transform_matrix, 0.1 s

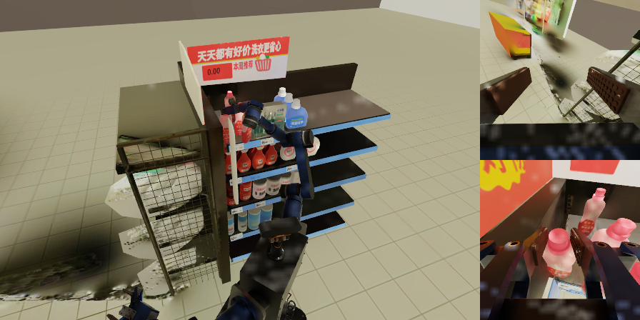R 478 -433 205, 77 -43 -47, -49 -87 0, 34. L 347 468 -88, 94 -1 -34, 10 -95 30, 75. Base. Head -47 0. Camera -211 579 847, 40 -67 -63, -86 -51 0
right matrix: 0.416 -0.487 0.768 0.478 -0.230 -0.873 -0.430 -0.433 0.880 0.002 -0.475 0.205; gripper: 0.034
left matrix: 0.322 0.100 0.941 0.347 0.313 -0.950 -0.006 0.468 0.894 0.297 -0.337 -0.088; gripper: 0.075
base: 0.000 0.000 0.000
head: -0.826 0.001

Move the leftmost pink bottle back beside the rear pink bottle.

right matrix: 0.417 -0.488 0.767 0.480 -0.230 -0.873 -0.430 -0.435 0.880 0.003 -0.476 0.213; gripper: 0.000
left matrix: 0.322 0.100 0.941 0.347 0.313 -0.950 -0.007 0.469 0.893 0.297 -0.337 -0.088
